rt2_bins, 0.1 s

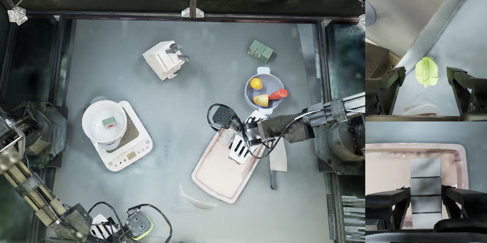R -15 -140 44, 10 17 -98, 86 -52 0, 38. L -289 174 81, 12 -17 -98, 79 62 -1, 62. Camera -262 26 1064, 29 0 -96, 2 -100 1

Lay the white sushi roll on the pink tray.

0 128 128 126 128 128 128 155 128 128 128 128 128 128 2
